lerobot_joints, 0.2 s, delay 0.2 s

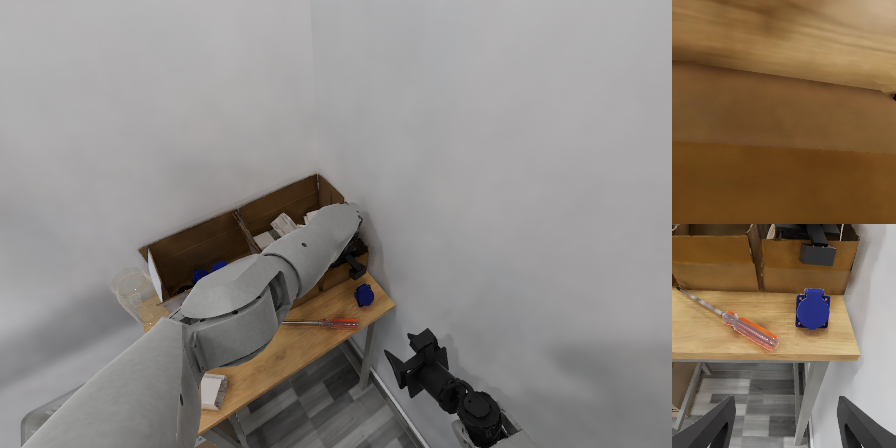R joints 22 -18 17 109 -4 -17 12, 445 -79 107, 76 49 -42, 55 -84 1, 63. L joints 57 4 -80 -27 -41 -16 68, 714 84 27, 1 22 -98, -68 72 15, 15. Torso joints -205. Base. Camera 158 58 836, 67 1 -75, 1 -100 0
{"right_j1.pos": 22.1, "right_j2.pos": -18.3, "right_j3.pos": 16.6, "right_j4.pos": 109.2, "right_j5.pos": -4.2, "right_j6.pos": -16.8, "right_j7.pos": 12.2, "right_grip.pos": 70, "left_j1.pos": 57.2, "left_j2.pos": 4.3, "left_j3.pos": -80.4, "left_j4.pos": -27.0, "left_j5.pos": -41.2, "left_j6.pos": -16.2, "left_j7.pos": 68.1, "left_grip.pos": 17, "t1.pos": -205.0, "forward.pos": 0.0, "left.pos": 0.0, "turn_left.pos": 0.0}

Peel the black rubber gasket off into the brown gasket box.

{"right_j1.pos": 22.1, "right_j2.pos": -18.3, "right_j3.pos": 16.6, "right_j4.pos": 109.2, "right_j5.pos": -4.2, "right_j6.pos": -16.8, "right_j7.pos": 12.2, "right_grip.pos": 71, "left_j1.pos": 57.2, "left_j2.pos": 4.1, "left_j3.pos": -80.4, "left_j4.pos": -26.6, "left_j5.pos": -41.2, "left_j6.pos": -16.4, "left_j7.pos": 68.2, "left_grip.pos": 16, "t1.pos": -205.0, "forward.pos": 0.0, "left.pos": 0.0, "turn_left.pos": 0.0}
